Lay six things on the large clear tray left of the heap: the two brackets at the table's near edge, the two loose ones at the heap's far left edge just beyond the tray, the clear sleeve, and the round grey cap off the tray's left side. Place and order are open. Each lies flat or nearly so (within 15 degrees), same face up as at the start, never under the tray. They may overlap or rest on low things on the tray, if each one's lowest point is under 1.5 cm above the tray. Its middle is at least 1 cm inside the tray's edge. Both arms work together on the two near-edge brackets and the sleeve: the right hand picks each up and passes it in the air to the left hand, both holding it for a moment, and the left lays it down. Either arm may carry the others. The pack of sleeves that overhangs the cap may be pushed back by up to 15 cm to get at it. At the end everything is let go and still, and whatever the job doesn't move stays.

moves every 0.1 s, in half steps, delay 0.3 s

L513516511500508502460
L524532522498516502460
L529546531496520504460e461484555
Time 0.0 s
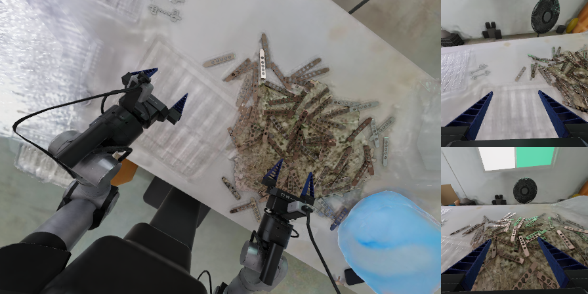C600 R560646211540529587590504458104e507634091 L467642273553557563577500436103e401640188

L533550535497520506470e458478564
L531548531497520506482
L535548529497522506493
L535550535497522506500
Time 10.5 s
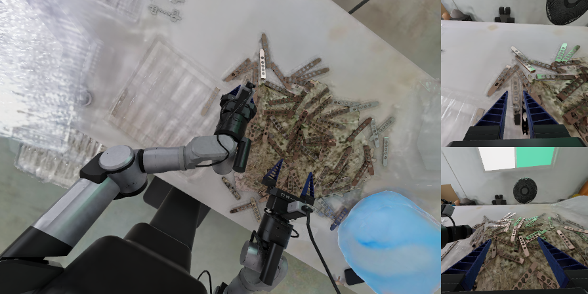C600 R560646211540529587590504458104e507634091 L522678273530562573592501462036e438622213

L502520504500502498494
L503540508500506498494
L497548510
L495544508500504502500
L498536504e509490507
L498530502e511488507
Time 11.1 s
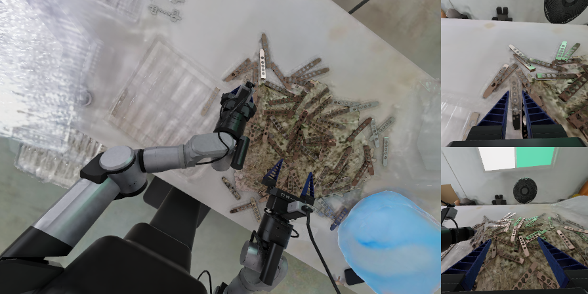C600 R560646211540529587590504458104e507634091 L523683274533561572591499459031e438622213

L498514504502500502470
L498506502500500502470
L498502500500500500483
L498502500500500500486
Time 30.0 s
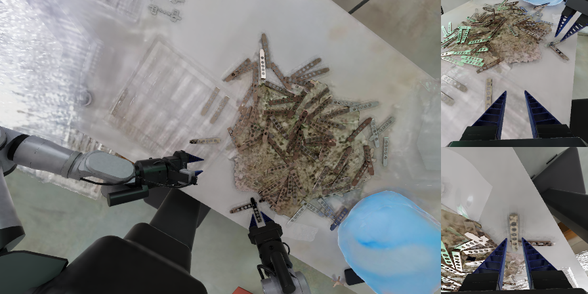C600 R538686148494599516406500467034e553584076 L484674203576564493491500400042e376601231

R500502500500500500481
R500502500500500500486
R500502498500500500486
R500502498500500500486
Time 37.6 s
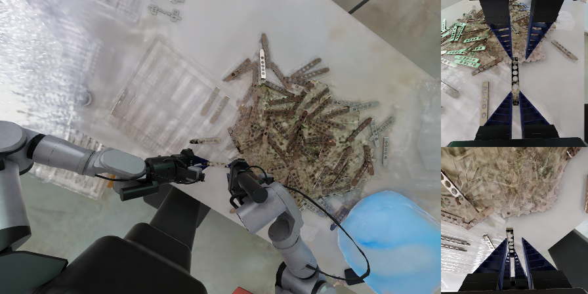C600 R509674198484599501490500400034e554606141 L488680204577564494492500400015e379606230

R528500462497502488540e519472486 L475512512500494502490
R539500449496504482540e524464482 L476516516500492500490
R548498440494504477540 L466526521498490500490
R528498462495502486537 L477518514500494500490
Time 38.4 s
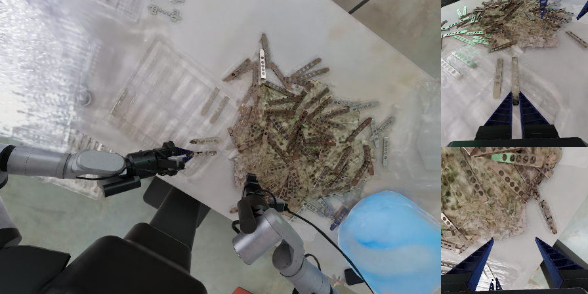C600 R524672181509600497484498401098e562598132 L474685211577564504504500400015e366604222

R530500461495502486500 L496508500498498502520
R541498452496504482500 L498502500498500502520
R546498438494506479500e512468479 L500502500500500500516
R528500458495504487500e511468493 Le497504494
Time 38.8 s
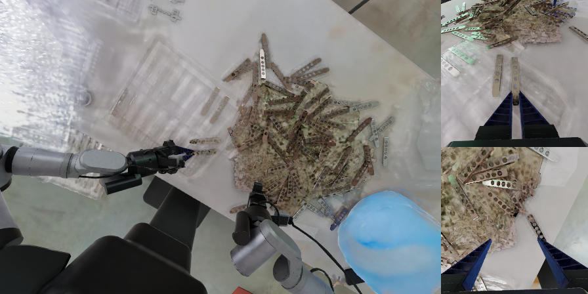C600 R532672171521598494481498402103e565593128 L473688212577564504505500400016e366606221

R530498463497502486500
R541498452496504482500
R546498436494504479500
R528500458495504486500
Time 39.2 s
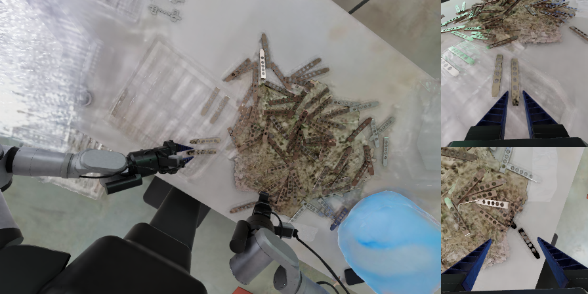C600 R539671162532594490478498403103e566589125 L473688212577564504505500400034e366606220

R526502458495504487500e504478498 L500486500
R539502451496504482500e507474495 L500470500
R550500438494504477500 L502460500
R530500459495504487500 L502474498
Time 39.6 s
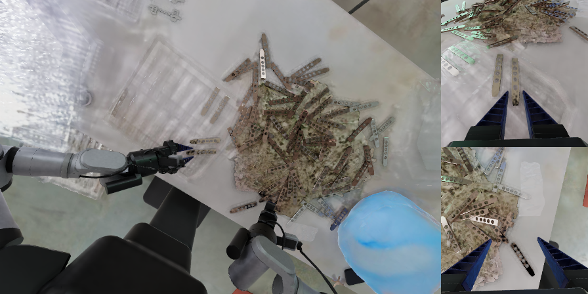C600 R547671153543589487474498403103e567587122 L473688212577564504505500400034e366606221

R526504460497504492500 L502480498
R532504459497502490500 L500480500
R530504455495502489500e503480486 L502478500
R525504464497502492500e505478494 L502482500
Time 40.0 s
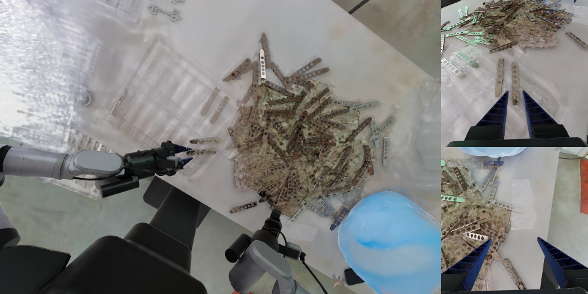C600 R554671144553583484472499404103e568584119 L473683212577564504505500400034e365602222

R522502474499502494500 L502486500
R514500483 L500490500
R509500487498502496500 L502494500
R511502485
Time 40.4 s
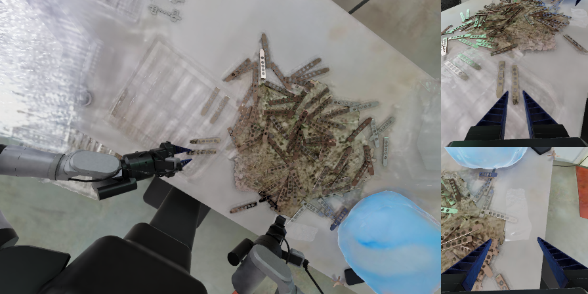C600 R560672137558580482470499404103e568582117 L473680212577564504505500400034e364600223

R509504485e502490502
R511502485498502496500e501488506
R513500489
R511502489
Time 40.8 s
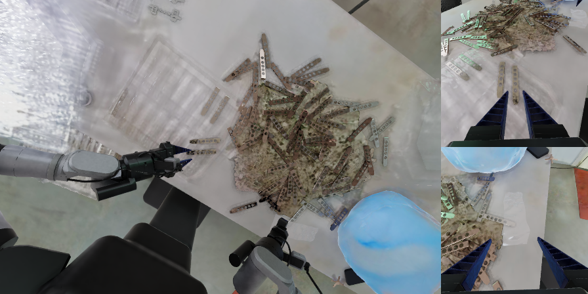C600 R562673134559579481470500405103e568581115 L473679212577564504505500400034e364600224

R511500489498500496500
R507500491
R503502494
hold
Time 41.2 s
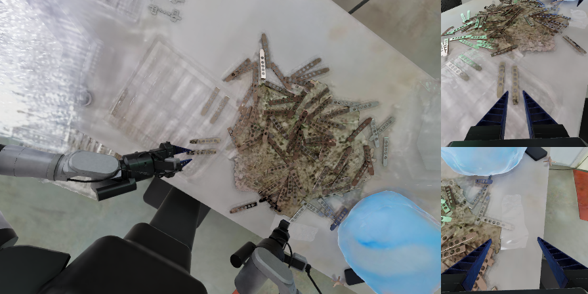C600 R564673132560577480469500405103e569579115 L473679212577564504505500400034e364600224

hold
hold
hold
hold
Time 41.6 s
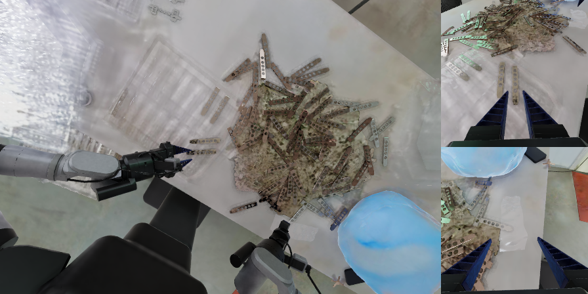C600 R565673131561576480469500405103e568580115 L473679212577564504505500400034e364600224

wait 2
R504522502
R510544503
R510548499500498500500
R508542499
R502538498
R502536500
R500532498e493528493
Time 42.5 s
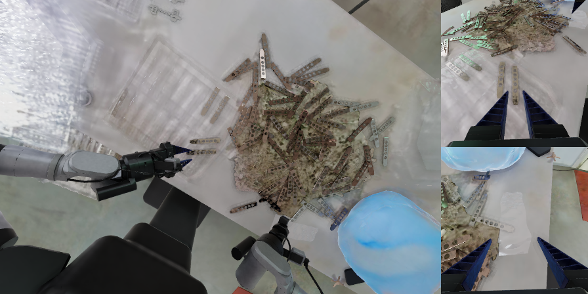C600 R566681132561577481470500405103e568584116 L473679212577564504505500400034e364600224

R500528498e493528491
R500516498500500500460
R500506502500500500460
R500500502500500500460
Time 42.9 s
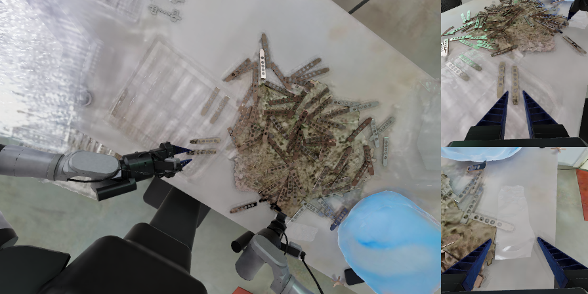C600 R566688132561576481470500405103e567589117 L473679212577564504505500400034e364600224

R500500502500500500460
R500500502500500500460
R500500500500500500460
R500500500500500500460
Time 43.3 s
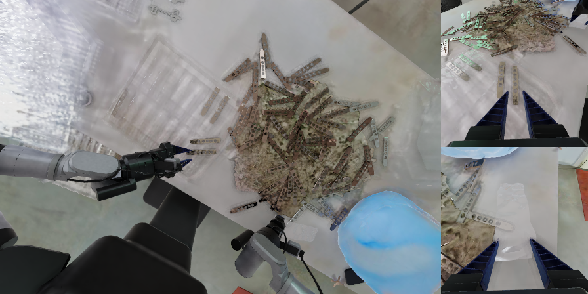C600 R566689132562576481470500405068e566590116 L473679212577564504505500400034e364600224

R492484503
R483468506
R473468512
R469478513
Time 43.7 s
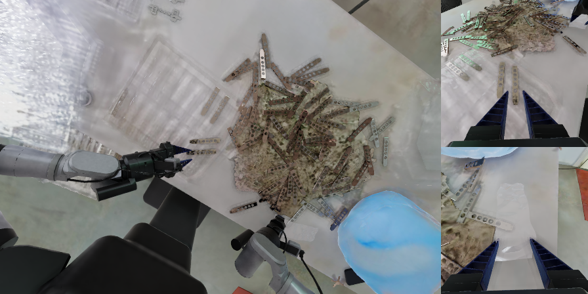C600 R566689132562576480470500405068e566590116 L473679212577564504505500400034e364600224

R469486513
R477490510
R483492508
R489494507
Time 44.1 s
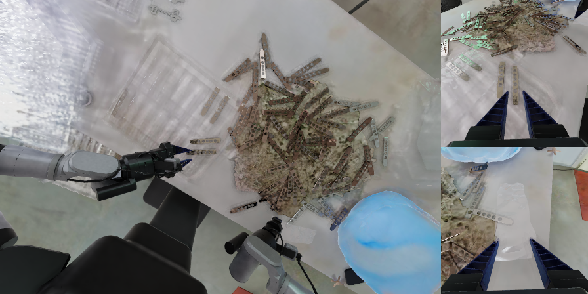C600 R561684133562576480470500405068e566591118 L473679212577564504505500400034e364600224

R491494505e500494520
R489494505e500494522
R487494507
R486494505
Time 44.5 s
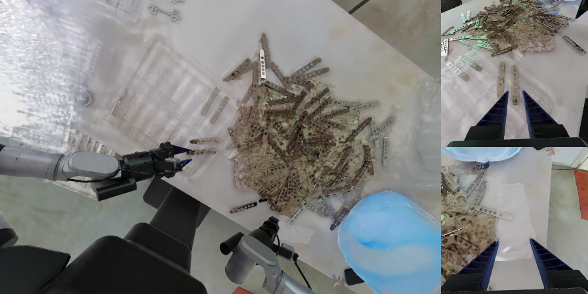C600 R558682134562576480470500405068e566592120 L473679212577564504505500400034e364600224

R487494505
R494496503
hold
Re501494508
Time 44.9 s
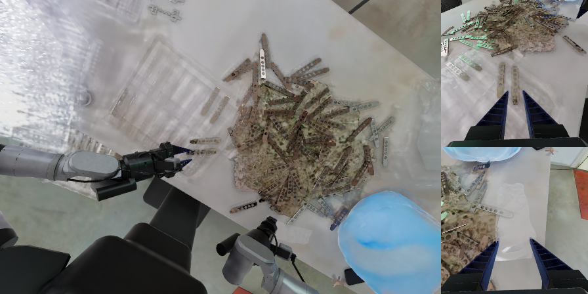C600 R556681135562576480470500405068e565592124 L473679212577564504505500400034e364600224

Re501494508
hold
hold
hold
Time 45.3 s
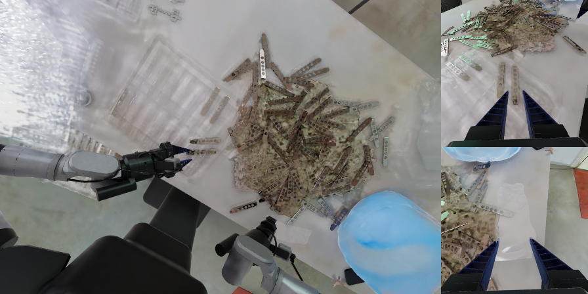C600 R555681135562576481470500405068e565592124 L473679212577564504505500400034e364600224

R500490526500496500490 L502498504496494504540
R499480552500490500490 L505496509491488507540
R501474572502488500490 L509494509489484507540
R501474572502488500490 L509494509489484507537
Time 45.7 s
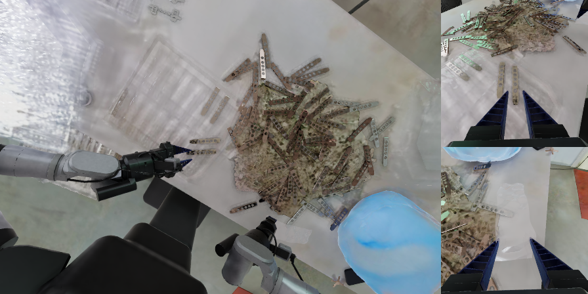C600 R555680136562576481471500404068e565592126 L473679212576565504506500400041e365600224

R503474575502486498490e495470558 L509492509489484507524
R504484547500492498490e496470548 L507492507493490505510
R506486549500486498490 L507492507491488505500
R502486560500476500490 L507494513487482509500
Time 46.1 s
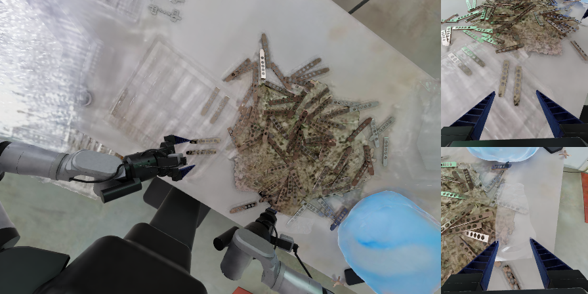C600 R554676149562577486479499402068e565589132 L474678214572569507517493402097e368600226

R501486556502480500490 L509492511489484507500
R501492556502476498490 L511490513489482509500
R500496564502466498490e493478530 L511490513485476511500
R498496566500464498490e494478526 L516486520485476511500
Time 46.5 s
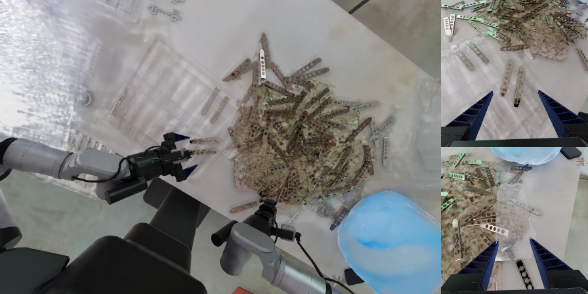C600 R554673159564577494492499400068e564585140 L476677216567574509528487405103e371601228

R498496564500464498490 L514488517483476512500
R492500564502462500490 L516488524485474513500
R489498559500462500490 L516490522485474513500
R483498559500464500490 L514490521483474512500
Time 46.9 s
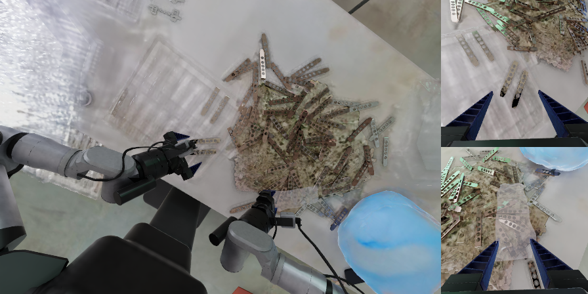C600 R554672172563577510515500401068e563582145 L478675218558581511545479413103e378602232

R480498560502464498490e498510498 L514490523485472513500
R477500558500462498490e501516492 L514490523485472513500e539510508
R471502552500466500490 L514490521483474512500e538510505
R467500551502464500490 L514490523483472512500
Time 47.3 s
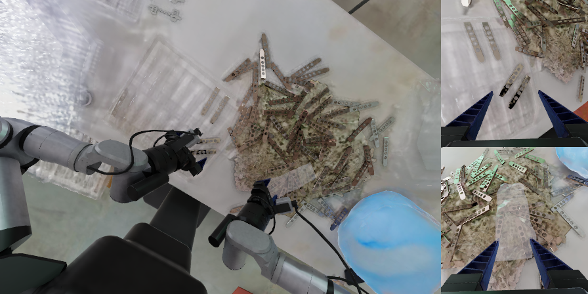C600 R550672185558577527542500409068e562580147 L480673221548587510562474426103e386603235

R465500551500462500490 L514488523485472513500
R462500547500464500490e501514492 L512490521485474513500
R460498546502464498490e501522488 L512490521485474513500
R456502538500466500490 L512490521483472514500
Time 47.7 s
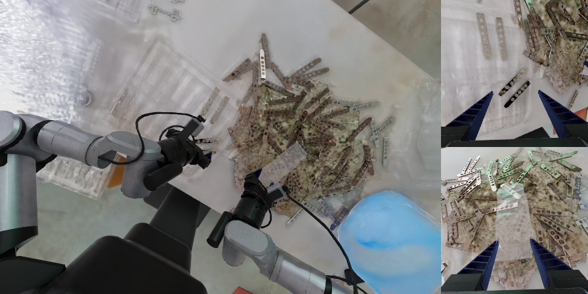C600 R543672196548577542565500424068e562581147 L482671225537593507578473443103e394604237

R454502538500464500490 L514490521483472512500
R453500536502462500490e500508496 L514490523483472512500
R451502530500462500490e501512492 L512492521483472514500
R445502525500464500490 L512490523485472515500
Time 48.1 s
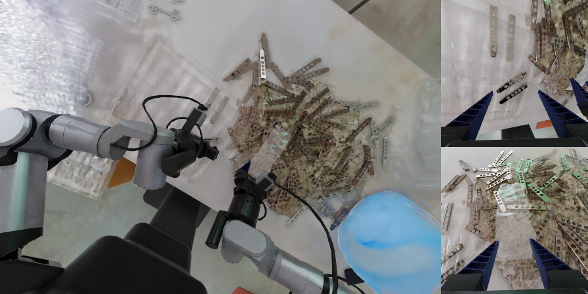C600 R534673205536577553583500445068e562583147 L485669228527596501589475462103e403603238

R443500525502464500490 L512490521485472513500
R440502519500464500490 L512490521483472512500
R440502515500464498490e496514502 L512492519483472514500
R443502511500462498490e499516494 L512490521483472514500
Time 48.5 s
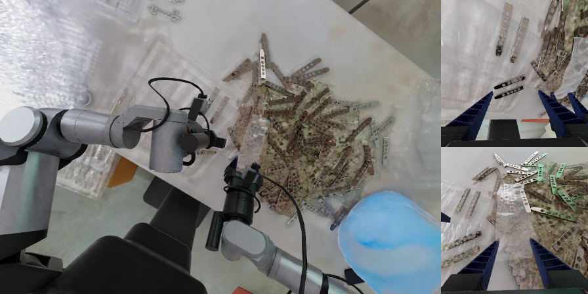C600 R522673211519577561595500470068e561585147 L487667231518598493597481483103e411602239

R447504507500464502490 L512490519483472514500
R449502505500466500490 L512492521483472512500
R451502504500466498490 L512492519483474512500
R458502502500472500490e500506498 L506494517487478511500e528472505
